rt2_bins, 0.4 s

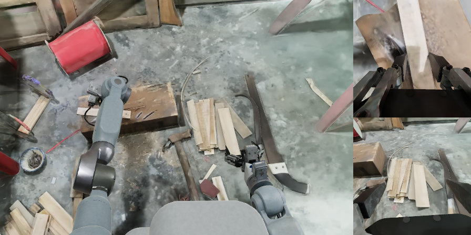R 422 -209 246, 81 14 -57, 17 -99 0, 101. L 615 352 111, 10 33 -94, 96 -28 0, 37. Camera 51 42 1441, 37 -1 -93, -1 -100 1

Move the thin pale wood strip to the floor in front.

0 128 128 128 128 128 128 0 128 128 152 128 128 128 255
